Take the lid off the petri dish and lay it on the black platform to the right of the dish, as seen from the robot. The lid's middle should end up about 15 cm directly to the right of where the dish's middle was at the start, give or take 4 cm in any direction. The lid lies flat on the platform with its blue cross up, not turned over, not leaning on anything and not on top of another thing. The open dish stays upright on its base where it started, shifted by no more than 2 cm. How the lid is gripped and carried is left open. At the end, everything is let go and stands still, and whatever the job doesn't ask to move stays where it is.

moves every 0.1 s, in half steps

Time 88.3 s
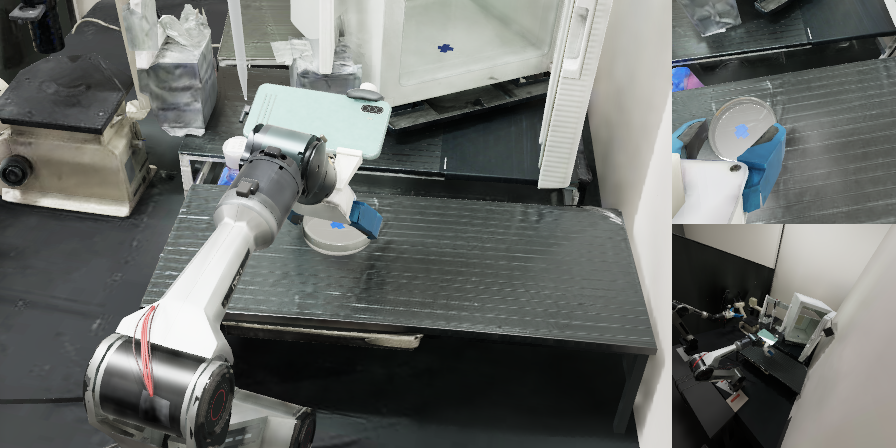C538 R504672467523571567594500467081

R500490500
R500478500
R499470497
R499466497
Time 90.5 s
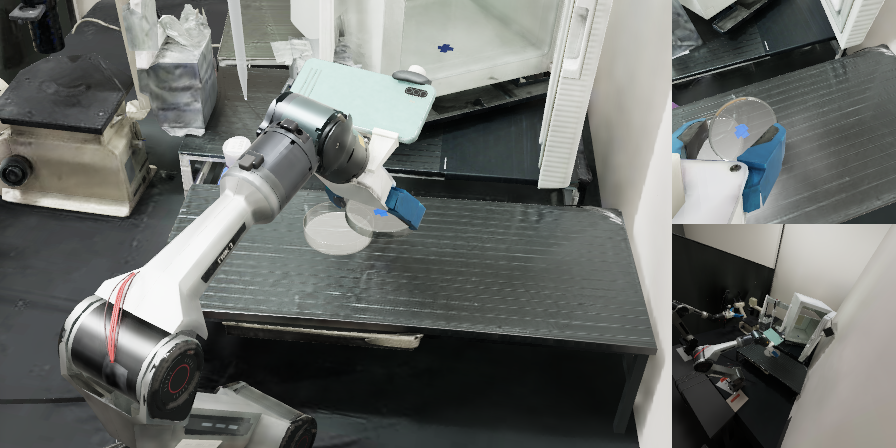C538 R519664463535571561587500450081

R574504482500524500500
R569504484501522498500
R566506490503522499500
R563508493503524497500
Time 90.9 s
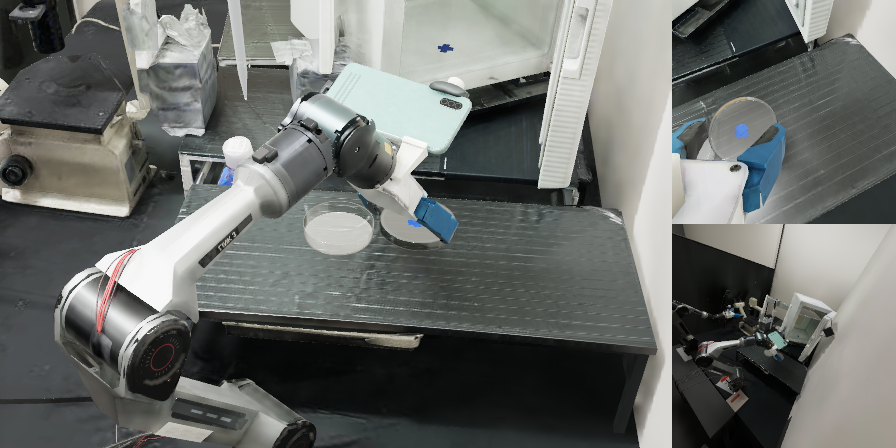C538 R529665460542572555580500440081

R559510491503522497500
R549512490501520498500
R538520491501514498500
R528522494501510498500
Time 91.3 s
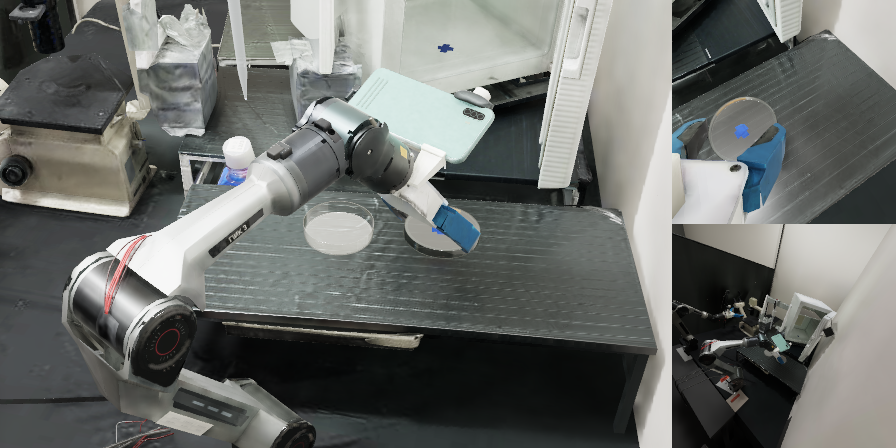C538 R536668459547572551574500432081

R524522494501506498500
R519520497
R516518498501504498500
R513516499
